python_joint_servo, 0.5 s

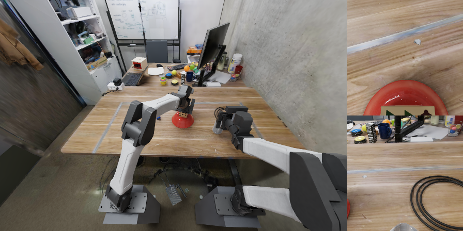R joints -1 77 29 29 0 1, 385 -257 115, 95 -2 -33, -2 -100 -1, 61. L joints -31 130 109 -26 -10 -10, 501 -32 82, 66 -21 -72, -31 -95 0, 74. Camera -58 22 632, 69 2 -73, 2 -100 -1
right.servo_j([-0.018, 1.339, 0.506, 0.501, -0.001, 0.010])
right.gripper.move(0.061)
left.servo_j([-0.548, 2.277, 1.903, -0.451, -0.166, -0.168])
left.gripper.move(0.074)

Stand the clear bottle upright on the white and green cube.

right.servo_j([-0.019, 1.339, 0.550, 0.493, -0.001, 0.004])
right.gripper.move(0.062)
left.servo_j([-0.555, 2.150, 1.877, -0.567, -0.174, -0.185])
